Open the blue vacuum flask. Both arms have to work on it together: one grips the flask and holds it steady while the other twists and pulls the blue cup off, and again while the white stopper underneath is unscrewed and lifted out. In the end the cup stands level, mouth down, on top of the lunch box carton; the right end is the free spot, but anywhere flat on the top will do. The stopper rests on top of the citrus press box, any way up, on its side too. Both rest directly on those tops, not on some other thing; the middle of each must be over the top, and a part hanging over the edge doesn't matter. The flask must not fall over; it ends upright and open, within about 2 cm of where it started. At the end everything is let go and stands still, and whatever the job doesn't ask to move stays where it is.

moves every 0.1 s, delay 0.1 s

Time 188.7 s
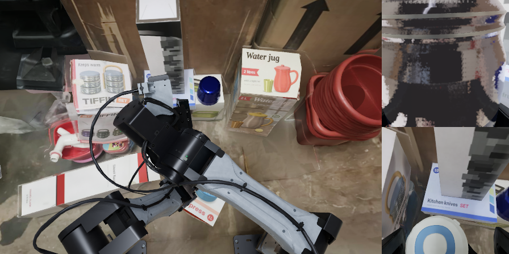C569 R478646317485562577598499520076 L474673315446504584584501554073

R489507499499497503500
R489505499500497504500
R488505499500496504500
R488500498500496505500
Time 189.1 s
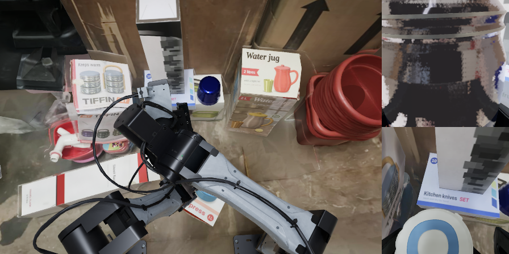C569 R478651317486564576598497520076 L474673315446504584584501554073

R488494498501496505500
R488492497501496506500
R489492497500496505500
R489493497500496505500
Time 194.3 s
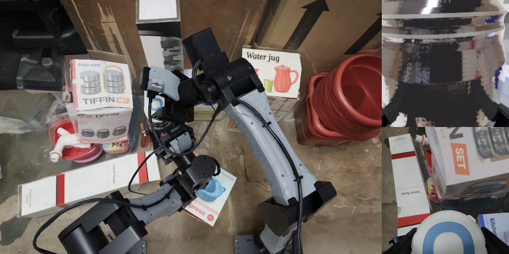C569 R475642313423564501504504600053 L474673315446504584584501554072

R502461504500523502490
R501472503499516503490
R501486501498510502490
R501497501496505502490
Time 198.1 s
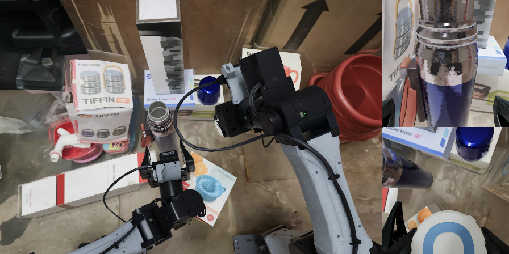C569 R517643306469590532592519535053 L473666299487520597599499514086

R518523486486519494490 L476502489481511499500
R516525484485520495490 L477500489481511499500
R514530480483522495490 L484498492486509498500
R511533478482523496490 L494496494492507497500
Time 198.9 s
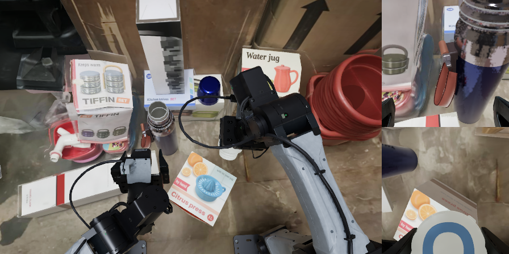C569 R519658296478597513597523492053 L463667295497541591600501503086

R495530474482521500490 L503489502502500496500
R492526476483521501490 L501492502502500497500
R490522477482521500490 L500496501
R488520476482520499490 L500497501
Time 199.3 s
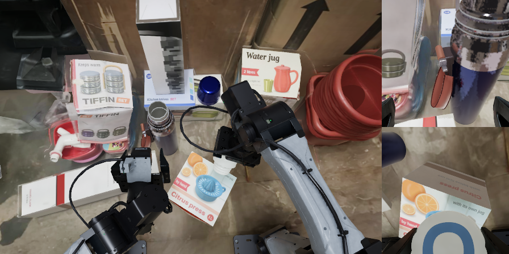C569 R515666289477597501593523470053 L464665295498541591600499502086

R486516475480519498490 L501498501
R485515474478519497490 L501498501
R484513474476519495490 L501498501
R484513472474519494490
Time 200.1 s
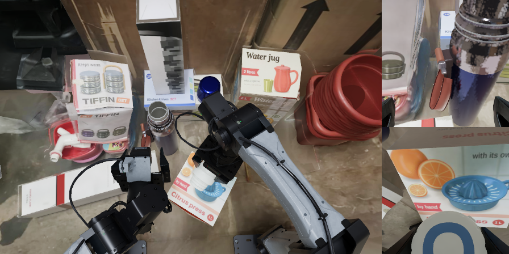C569 R503670280469593480577512437053 L464665295499540592600498502086

R503520487489505493490
R503518491492502494490
R504517493493501494490
R505518493494500494490
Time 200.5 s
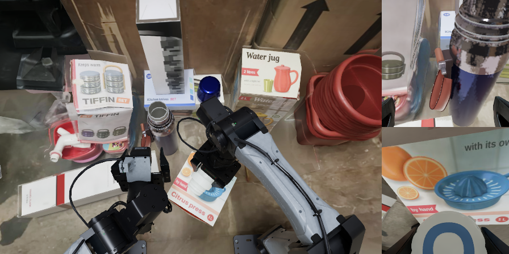C569 R502673279469592477574509434053 L464665295499540592600498502086

R505517493494500494490
R506516493494500494490
R506514493495500494490
R506512493495500494490
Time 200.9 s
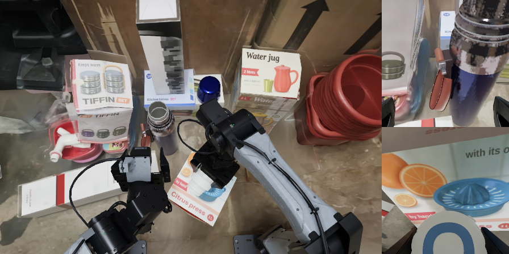C569 R502676279469592477574508433053 L464665295499540592600498502086

R506510493495500494490
R506508493495499494490
R507508492494499494490
R507507492494499494490
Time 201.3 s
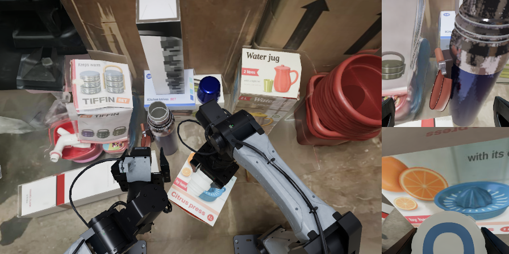C569 R502677279469592476574508433053 L464665295499540592600498502086

R507506493495500495490
R506503495497500496490
R504501496
R502500498
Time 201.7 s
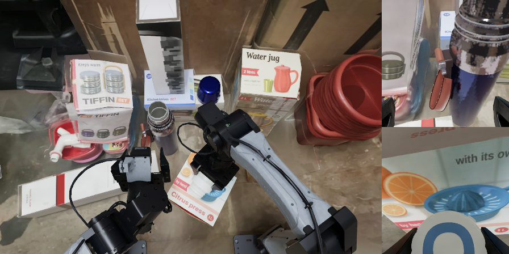C569 R503679277472592472574502433053 L464665295499540592600498502086

hold
hold
hold
hold
R500499501500500501530
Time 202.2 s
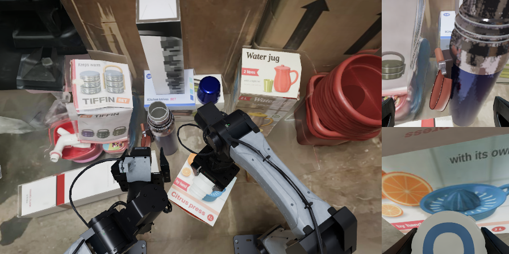C569 R503679277473592472574501433053 L464665295499540592600498502086

R500500501500500501530
R500500501500500500521
hold
hold
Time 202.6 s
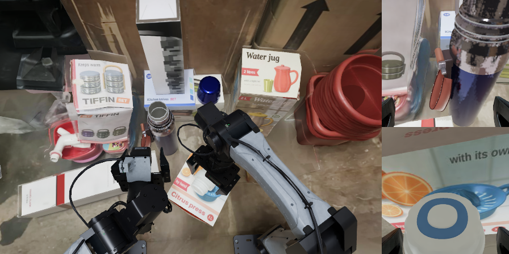C569 R503679277473592472574501433081 L464665295499540592600498502086

hold
R501495502501499501500
R501491503502499503500
R501479504505499506500
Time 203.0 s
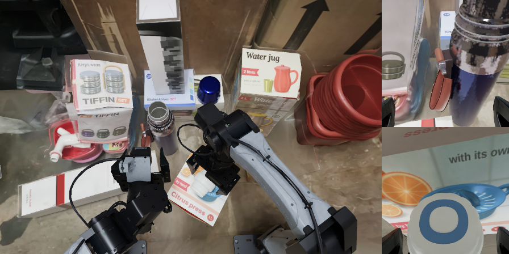C569 R503679276473592471574501433081 L464665295499540592600498502086

R501467507508499509500
R501461507509499510500
R501460504509499511500
R500472500506498508500
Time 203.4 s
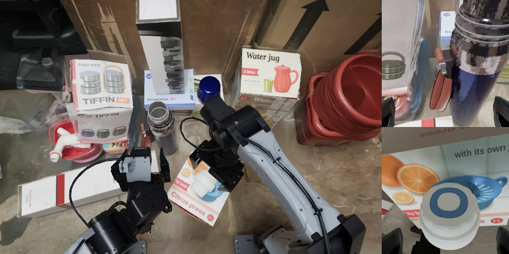C569 R504670279468592478573510433081 L464665295499540592600498502086

R499483498503498506500
R498490498502498504500
R497491500502498504500
R497491501503499504500
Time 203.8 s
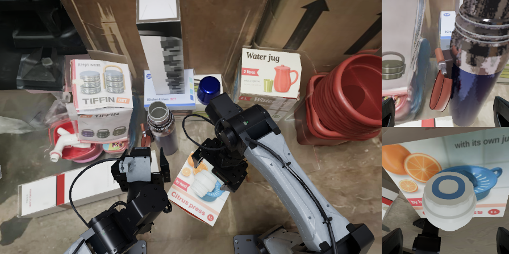C569 R505668279467592478574511433081 L464665295499540592600498502086

R497491501503499504500
R497492501503499504500
R498494501502499503500
R499496501
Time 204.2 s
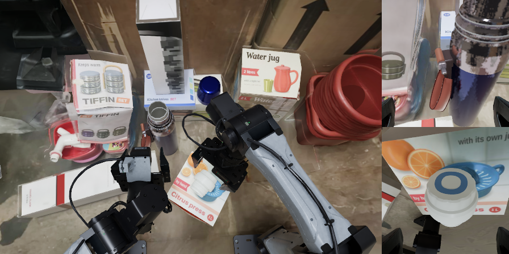C569 R504666279464591480574514434081 L464665295499540592600498502086

hold
hold
hold
hold
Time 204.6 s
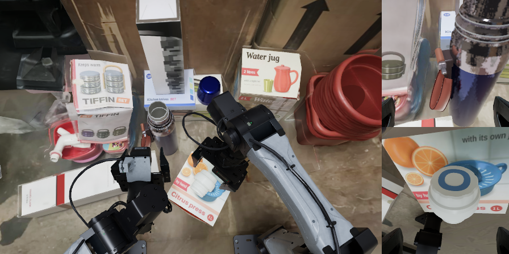C569 R504666279463591480574515435081 L464665295499540592600498502086

hold
hold
hold
hold
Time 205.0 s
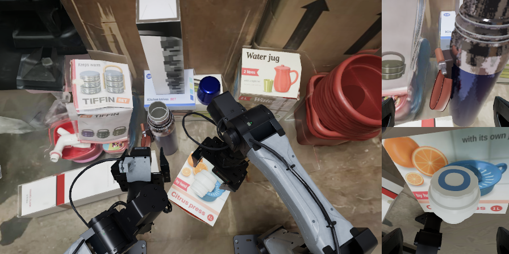C569 R504666279463591480574515435081 L464665295499540592600498502086

hold
hold
hold
hold
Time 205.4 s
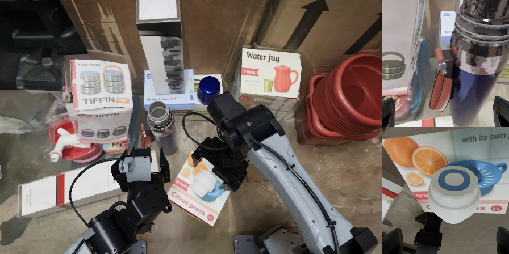C569 R504666279463591480574515435081 L464665295499540592600498502086

hold
hold
hold
hold
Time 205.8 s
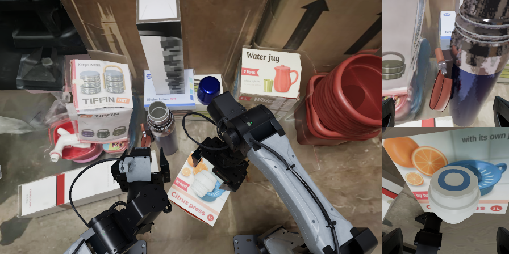C569 R504666279463591480574515435081 L464665295499540592600498502086

done
